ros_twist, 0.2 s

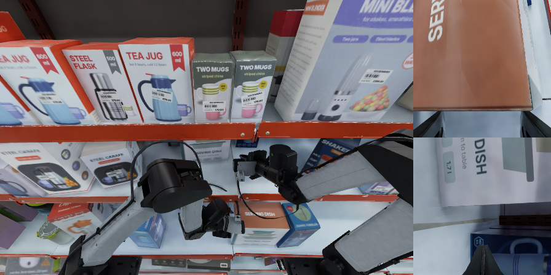R 352 -129 423, 80 49 -34, 39 -1 92, 0. L 196 -86 189, 32 -65 -69, -90 2 -43, 60. Camera -76 12 883, 77 1 -64, 1 -100 -1

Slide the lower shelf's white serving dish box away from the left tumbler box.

right_twist: {linear: {x: 0.000, y: 0.000, z: 0.000}, angular: {x: 0.00, y: 0.00, z: 0.00}}
right_gripper: {position: 0.000}
left_twist: {linear: {x: -0.007, y: -0.107, z: -0.002}, angular: {x: -0.13, y: 0.01, z: -0.05}}
left_gripper: {position: 0.060}
